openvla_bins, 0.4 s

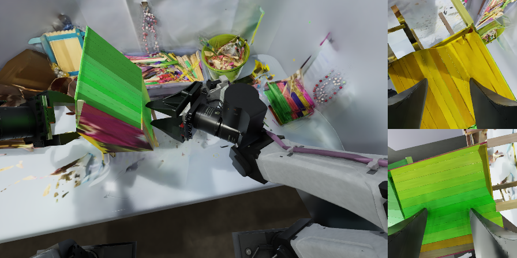R -84 -35 434, -89 -35 30, 2 63 78, 54. L -234 -25 430, 51 -10 85, -11 -99 -5, 54. Camera 557, 3 -45 -89

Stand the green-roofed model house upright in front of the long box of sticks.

132 131 125 129 123 109 159 132 151 118 132 127 88 159
